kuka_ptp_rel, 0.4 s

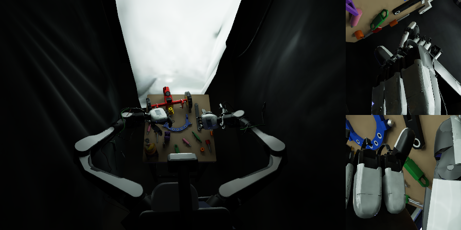R joints -32 -59 83 -93 57 -41, 477 -187 53, -1 -2 -100, 3 -100 2, 29, tips 49 97 61, 51 43 67, 27 74 -2, 39 71 -18, 48 69 -36. L joints 27 -59 72 70 -43 -15, 396 70 104, -50 -56 -65, 62 -77 19, 45, tips 33 -113 65, 36 -35 74, 25 -74 9, 40 -72 -4, 57 -69 -15. Camera -100 38 1163, 49 -1 -87, 1 -100 1

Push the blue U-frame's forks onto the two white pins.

R: PTP_REL {A1 -0.08, A2 0.29, A3 0.13, A4 -0.21, A5 -0.23, A6 0.26}
R: GRIP(34.9)
L: PTP_REL {A1 -2.14, A2 -5.50, A3 4.92, A4 6.99, A5 -6.30, A6 7.45}
L: GRIP(42.2)
L: SET_thumb({thumb_x 0.1, thumb_y 0.9, thumb_z 0.0})
